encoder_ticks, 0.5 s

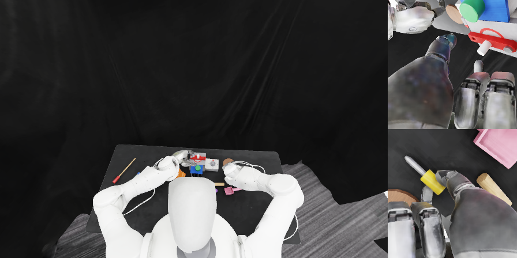R joints 100 -39 -41 87 -88 12 -32, 497 -240 22, -3 -25 -97, -100 3 2, 15, tips -31 -82 198, -30 -105 197, -19 -75 100, -1 -79 94, 18 -86 82. L joints 70 -37 11 90 -76 -6 -28, 537 -1 153, 12 -66 -75, 97 23 -5, 48, tips -48 67 200, -47 124 199, -27 76 99, -7 78 93, 13 87 85. Camera -89 -5 1209, 64 0 -77, 1 -100 0
3184,1602,1586,3032,1052,2183,1687,15,-31,-82,198,-30,-105,197,-19,-75,100,-1,-79,94,18,-86,82,2844,1631,2173,3074,1179,1982,1730,48,-48,67,200,-47,124,199,-27,76,99,-7,78,93,13,87,85

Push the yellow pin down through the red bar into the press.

3214,1520,1682,3038,1157,2109,1855,0,-31,-82,198,-31,-106,197,-19,-75,100,-1,-79,94,18,-86,82,2844,1631,2173,3074,1179,1982,1730,50,-48,67,200,-47,124,199,-27,76,99,-7,78,93,13,87,85
